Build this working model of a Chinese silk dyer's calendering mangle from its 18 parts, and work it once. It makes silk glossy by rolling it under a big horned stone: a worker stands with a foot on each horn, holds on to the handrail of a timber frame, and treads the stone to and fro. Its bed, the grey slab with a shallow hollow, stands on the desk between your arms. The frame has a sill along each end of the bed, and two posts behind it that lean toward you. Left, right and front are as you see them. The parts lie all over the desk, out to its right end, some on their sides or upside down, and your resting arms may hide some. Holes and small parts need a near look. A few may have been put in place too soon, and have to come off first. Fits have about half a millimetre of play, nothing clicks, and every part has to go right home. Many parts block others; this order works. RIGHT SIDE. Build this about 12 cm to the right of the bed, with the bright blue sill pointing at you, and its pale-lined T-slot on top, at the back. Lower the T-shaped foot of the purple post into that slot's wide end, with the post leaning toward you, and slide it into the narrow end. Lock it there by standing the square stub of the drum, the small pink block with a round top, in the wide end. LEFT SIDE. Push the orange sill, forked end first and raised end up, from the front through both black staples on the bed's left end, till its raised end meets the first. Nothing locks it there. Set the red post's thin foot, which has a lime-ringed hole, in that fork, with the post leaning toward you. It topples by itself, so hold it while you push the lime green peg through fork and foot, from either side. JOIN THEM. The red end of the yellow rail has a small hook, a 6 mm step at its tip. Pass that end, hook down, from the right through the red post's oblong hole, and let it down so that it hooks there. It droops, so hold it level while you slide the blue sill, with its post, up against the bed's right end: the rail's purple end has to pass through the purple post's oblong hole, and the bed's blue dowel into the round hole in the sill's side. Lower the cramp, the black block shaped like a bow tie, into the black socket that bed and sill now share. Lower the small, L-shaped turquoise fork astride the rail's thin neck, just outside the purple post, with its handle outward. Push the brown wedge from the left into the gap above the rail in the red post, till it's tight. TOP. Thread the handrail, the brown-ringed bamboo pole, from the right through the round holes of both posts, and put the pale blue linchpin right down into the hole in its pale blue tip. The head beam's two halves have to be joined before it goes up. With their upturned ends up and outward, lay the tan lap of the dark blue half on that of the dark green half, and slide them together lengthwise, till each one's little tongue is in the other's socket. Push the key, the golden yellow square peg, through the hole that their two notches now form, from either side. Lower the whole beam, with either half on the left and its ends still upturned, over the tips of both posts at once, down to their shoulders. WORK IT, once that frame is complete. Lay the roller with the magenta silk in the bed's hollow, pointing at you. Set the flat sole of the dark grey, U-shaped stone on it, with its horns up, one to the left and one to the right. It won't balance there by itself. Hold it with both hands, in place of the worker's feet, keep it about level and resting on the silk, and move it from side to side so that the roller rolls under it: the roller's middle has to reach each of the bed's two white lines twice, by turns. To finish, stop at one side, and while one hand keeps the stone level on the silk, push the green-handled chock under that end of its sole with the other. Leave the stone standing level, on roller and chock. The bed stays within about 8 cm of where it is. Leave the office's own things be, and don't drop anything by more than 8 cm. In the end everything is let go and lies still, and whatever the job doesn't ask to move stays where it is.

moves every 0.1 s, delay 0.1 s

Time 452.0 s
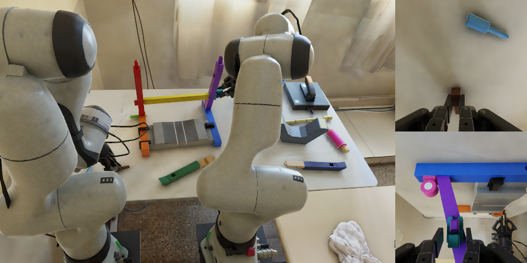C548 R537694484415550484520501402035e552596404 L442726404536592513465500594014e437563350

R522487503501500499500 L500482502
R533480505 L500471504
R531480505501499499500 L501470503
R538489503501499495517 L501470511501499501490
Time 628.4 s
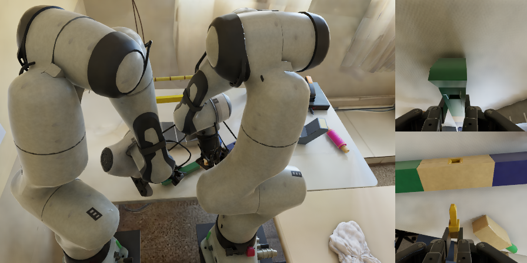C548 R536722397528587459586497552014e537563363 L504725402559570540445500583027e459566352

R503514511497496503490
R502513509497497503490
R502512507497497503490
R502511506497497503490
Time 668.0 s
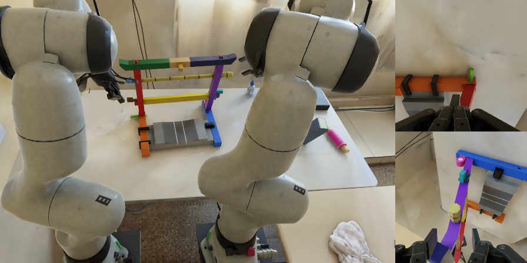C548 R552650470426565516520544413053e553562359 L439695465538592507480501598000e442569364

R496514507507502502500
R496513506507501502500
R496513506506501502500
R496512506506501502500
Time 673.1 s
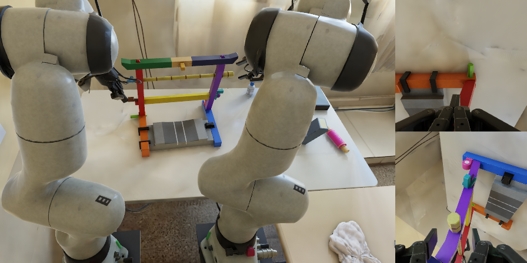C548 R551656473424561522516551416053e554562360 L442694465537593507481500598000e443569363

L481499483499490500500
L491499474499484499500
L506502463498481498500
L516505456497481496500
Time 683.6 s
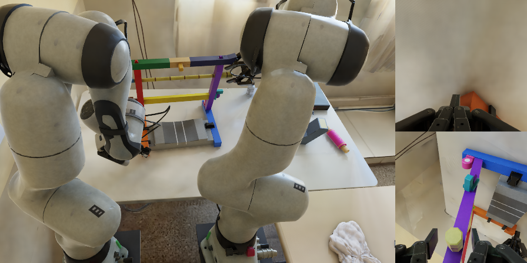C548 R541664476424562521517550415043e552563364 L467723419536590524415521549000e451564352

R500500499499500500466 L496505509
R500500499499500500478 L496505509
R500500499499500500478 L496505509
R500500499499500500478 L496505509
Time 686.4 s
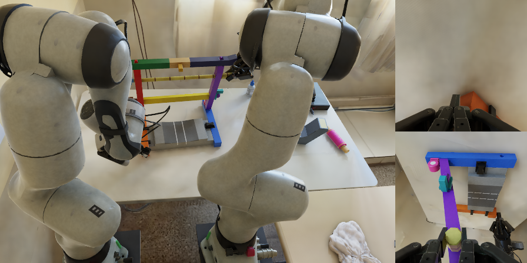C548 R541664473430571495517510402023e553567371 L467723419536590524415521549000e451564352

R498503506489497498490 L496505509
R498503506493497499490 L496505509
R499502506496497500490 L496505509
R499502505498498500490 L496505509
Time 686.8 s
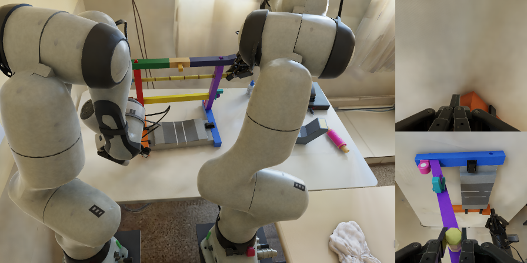C548 R541664474431571487518500402023e554569376 L467723419536590524415521549000e451564352

R498502504 L496505509
R498502504 L496505509
R498502504 L496505509
R499502504 L496505509
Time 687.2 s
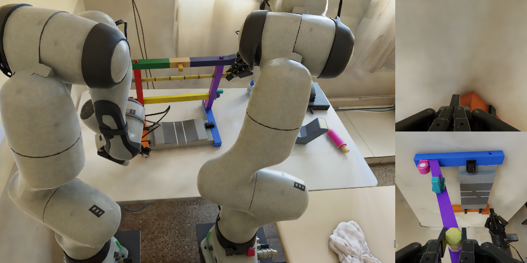C548 R541664474431571486518499402023e554570377 L467723419536590524415521549000e451564352

R499502503 L496505509
R499502502 L496505509
L496505509
L496505509
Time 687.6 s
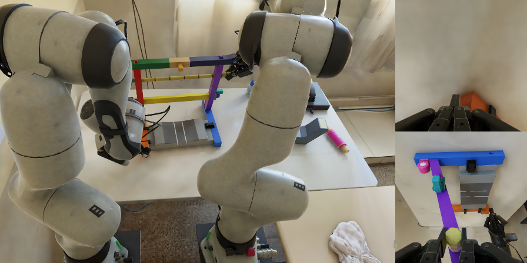C548 R541664475431571485519498402023e554571378 L467723419536590524415521549000e451564352

L496505509
R500501500500500499521 L496505509
R500501500500500499521 L496505509
R500501500500500500521 L496505509
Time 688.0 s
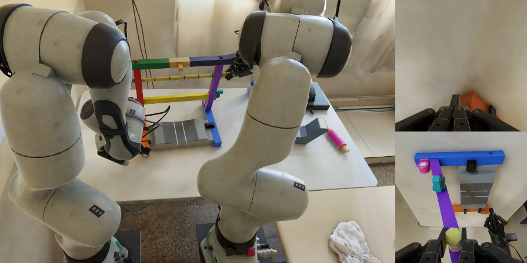C548 R541664475431571485520498402027e554571379 L467723419536590524415521549000e451564352

R501501500500500500512 L496505509
R502501500 L496505509
R502501500 L496505509
L496505509
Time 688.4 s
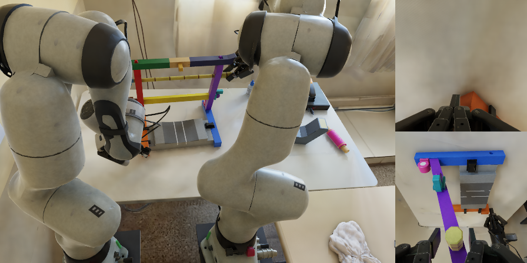C548 R541664475431571485520498402044e554571379 L467723419536590524415521549000e451564352

L496505509
L496505509
L496505509
L496505509
L496505509
L496505509
L496505509
L496505509
L496505509
L496505509
L496505509
L496505509
R506499501500500500517 L497504505
R512498502500500500517 L498503500
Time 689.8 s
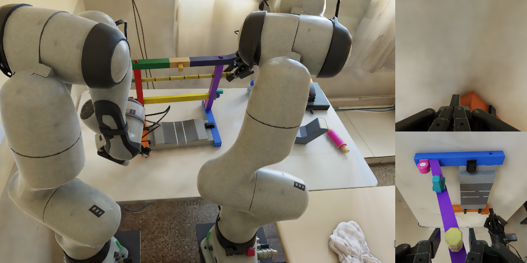C548 R541664475431571485520498402044e555571379 L467723419536590524415521549000e451564352

R526495505501500500516 L500500496
R538493508 L501497491
R544492509503499501500 L502494487
R546488509510496502513 L502486486
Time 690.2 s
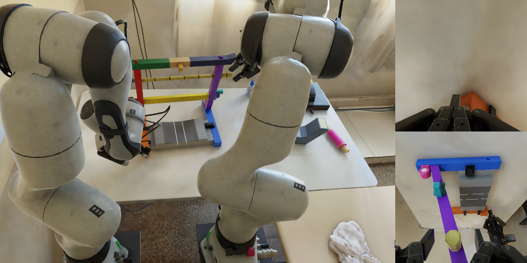C548 R548663475432571485518497402060e556572379 L467723419536590524415521549000e451564352

R546484509517493503513 L502478485
R534486506516493502512 L504477485
R532481505519492502500 L504468485500499498500
R531478504522491502500 L504461486500498497500
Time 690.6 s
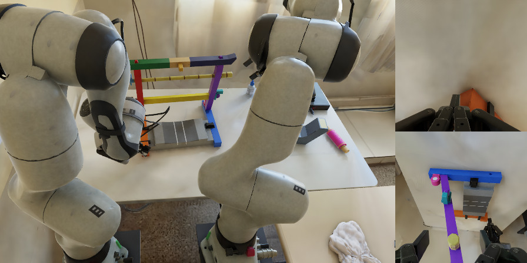C548 R561660477431572491523510403074e561573380 L467720418535590524414521548000e450563349

R533475503525490502500 L500454491498491495540
R536472502526491502500 L497448495498485492540
R525475501521493502500 L496458494499487493540
R526475501522493502500 L494459495498485491540
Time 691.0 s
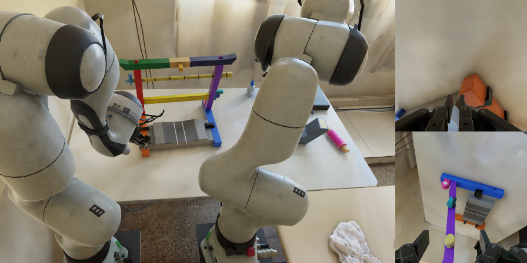C548 R573656478432573499532529410074e563573378 L467709420536590525411525538019e444559338

R528475502524492502500 L493460497497483490540
R520478503520494502500 L495470495497486492529
R526480503521493501500 L496468497497486490518
R530482502522492500500 L496467497496485490506
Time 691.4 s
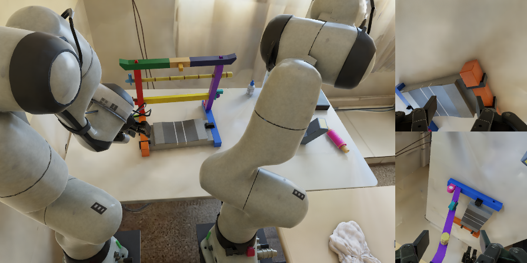C548 R583652477433574506540543419074e566572376 L464698424538588529408532522063e439558327

R525484503519493500500 L498471496496487491500
R530488502519493499500 L498469497496486491500
R534491502519491498500 L498468498496486490500
R533494503518491498500 L499470497496487491500
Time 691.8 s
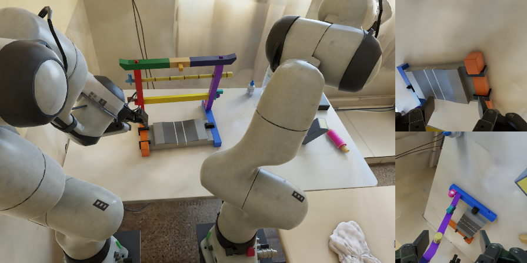C548 R592650475434575511549553431074e568572374 L461690427540586532409540506066e436558320

R538499503518490496500 L499469499496487490500
R541503503517489495500 L499467501495486490500
R541506503516489495500 L499468502495487491500
R545509502515488493500 L501476500497491493500
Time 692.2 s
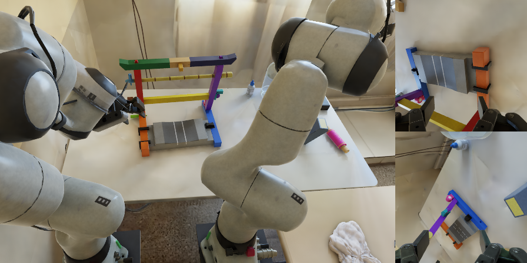C548 R604650474436575516557560445074e572573374 L459681429542584534413548490066e435558313

R547510501515487492500 L503485497499496496500e511502483
R545510500514488491500 L505493493e512501488
R546513499514487491500 L506497493
R546515498514487490500 L506497494
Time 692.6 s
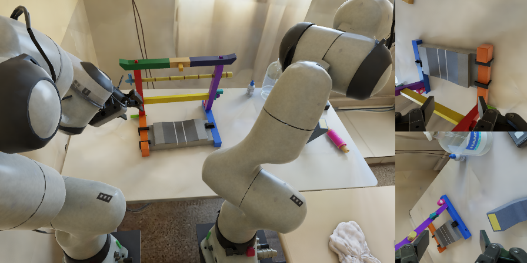C548 R616653472440577519567562460074e576577375 L458677430542584535415550484066e437559310

R545516498513487489500 L507497495
R545520498513488488500 L507497495
R544523497512487488500 L505497496
R542524496512488488500 L502498496
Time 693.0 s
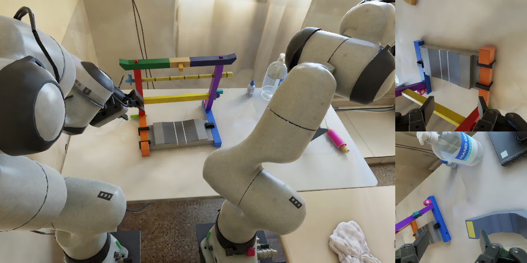C548 R629658470445581521577559476074e581580376 L460677429544583535416551483066e438559309

R540527495511488487500 L500500496e509501496
R539530494510488486500 L499501497e509500498
R538532492509488486500 L498502498
R527524494507491490500 L498502499
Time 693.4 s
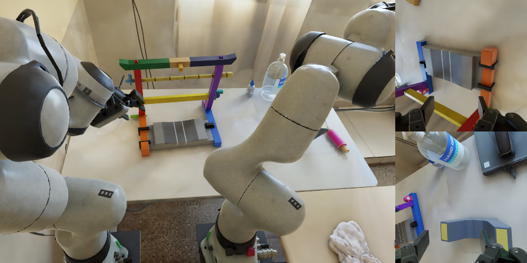C548 R641667467452585523586551490074e584582377 L460676429544583535416552483066e440559308

R524527493506491490500
R524530491506491489500
R526535489507490487500
R520529490506492490500
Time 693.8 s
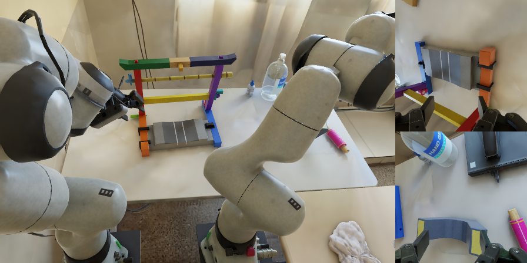C548 R648675465459588523591542500074e586584378 L460677428544583535416552484066e441559308

R519531488505492489500 Le508500502
R520532487505492488500 Le508500502
R523536486505491487500
R517530488504492490500 L499499502
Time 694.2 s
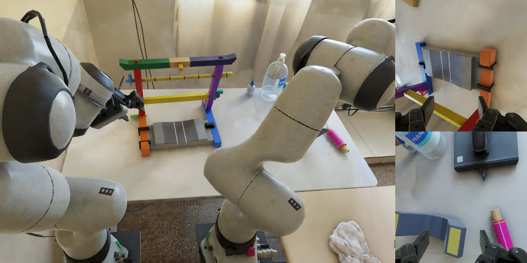C548 R655685462467591524594532508074e586585378 L460677428544583535416552484066e442559308

R518531487503492490500 L500499502
R521533487503491488500 L501499502
R523535487504491487500 L501499502
R523537486504491487500 L501499502
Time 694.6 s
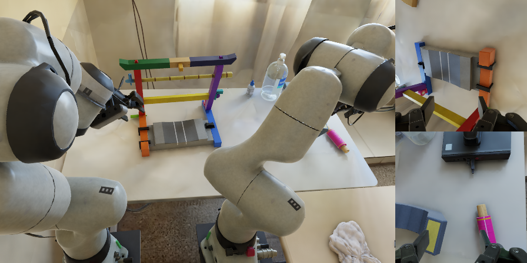C548 R661695458475594523596522516074e587586379 L460677428544583535416552484066e443559308

R521535485503491488500 L501499502
R517528488502492490500 Le507500502
R514523490502493492500 Le508500502
R512518493502494493500
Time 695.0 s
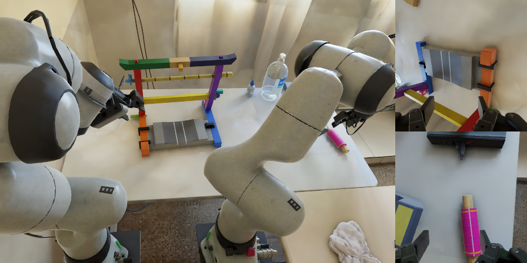C548 R667706454483596523596512524074e589589380 L460676428544582535416552484066e443559308

R510515494502495493500
R509513494502496494500
R507510495502496495500
R506509496502496495500
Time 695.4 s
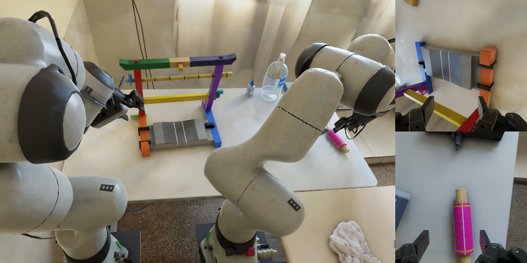C548 R670711453487596523596507528074e590590380 L460676428544583535416552484066e445559308

R506508496502496495500
R505508496502497495500
R505508496502497496500
R503506497502497497500 Le506500502
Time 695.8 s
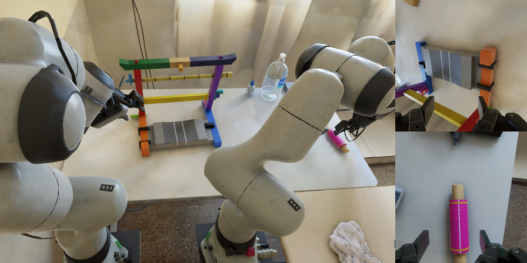C548 R671713452489597523595503530074e591591381 L460676428544583535416552484066e445559308

R502503498502498497500 Le506500502
R502501498502498498500
R501500499502498498500
hold
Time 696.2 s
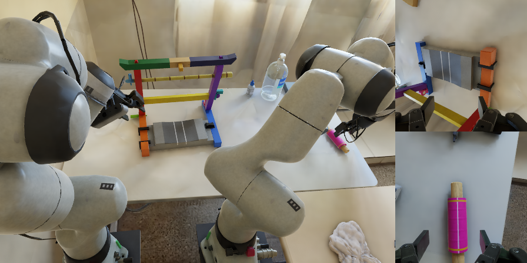C548 R672714451490597523595502531074e591592381 L460677428544583535416552484066e446559308

hold
hold
R499499498
R499498498
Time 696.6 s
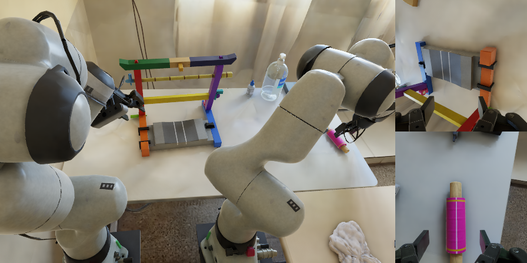C548 R673715451491597524595501532074e591592380 L460676428544583535416552484066e446559308

R498497499
R498496499
R498496500
R498496499
R498497499
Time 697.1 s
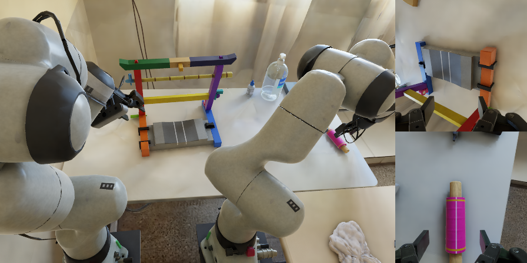C548 R673715451491597524595500533074e592592380 L460676428544583535416552484066e446559308

R498498499
hold
hold
hold
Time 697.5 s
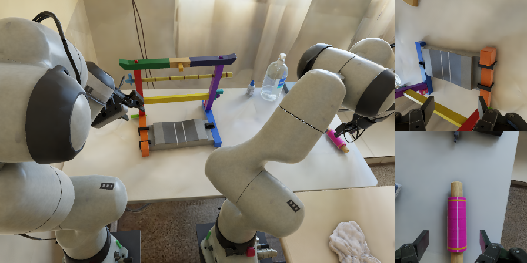C548 R672714451491597525595500532074e591591380 L460676428544583535416552484066e446559308

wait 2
R500511503
R499519505
R500526507
R502525507
R504526507
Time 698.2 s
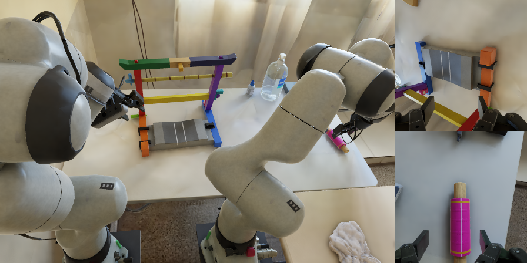C548 R670717451491597524594501533074e591591380 L460676428544583535416552484066e446559308

R506524508
R506522508
R507520509
R508518509
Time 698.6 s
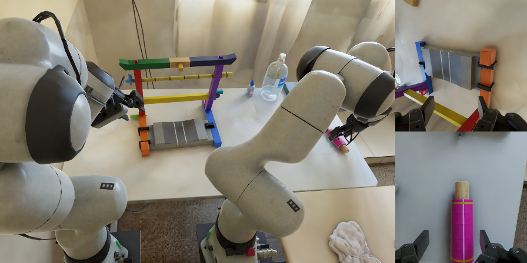C548 R669722452491597524594501533074e592593381 L460676428544583535416552484066e446559308

R509517509
R509517509
R509517510
R509515509
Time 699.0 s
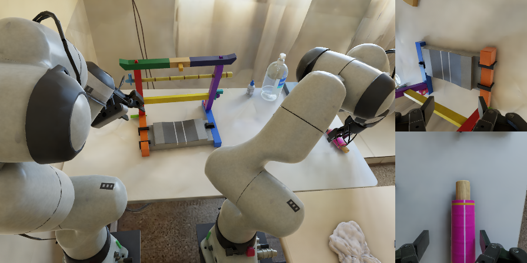C548 R669724452491597523594501533074e593595382 L460676428544583535416552484066e446559308

R510513509
R510511509
R510510508
R510509508
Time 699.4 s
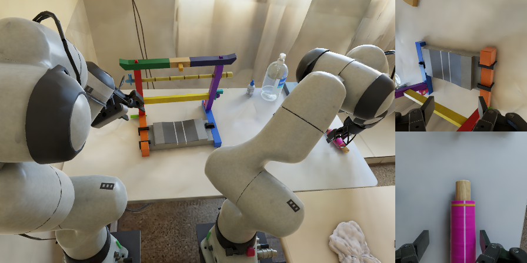C548 R669725452491597523594501533074e593596382 L460676428544583535416552484066e446559308

R510509508
R509509508
R506507507
R503503505
